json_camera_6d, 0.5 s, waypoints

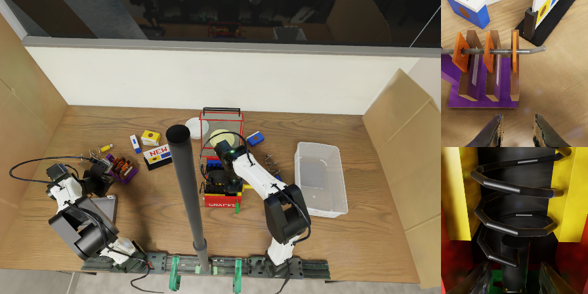R 45 161 971, -2 53 85, 1 -85 53, 36. L -432 124 961, 34 -13 93, 87 42 -25, 24. Camera 1008, 2 -54 -84
{"right": {"position": [0.045, 0.161, 0.971], "rotation": [-1.000, -0.018, -0.013, 0.009, -0.845, 0.534], "gripper": 0.036}, "left": {"position": [-0.432, 0.124, 0.961], "rotation": [0.362, -0.895, -0.258, 0.869, 0.425, -0.252], "gripper": 0.024}}

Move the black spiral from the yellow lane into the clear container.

{"right": {"position": [0.045, 0.168, 0.980], "rotation": [-1.000, -0.015, -0.010, 0.008, -0.844, 0.537], "gripper": 0.036}, "left": {"position": [-0.432, 0.125, 0.962], "rotation": [0.361, -0.898, -0.252, 0.868, 0.422, -0.262], "gripper": 0.024}}
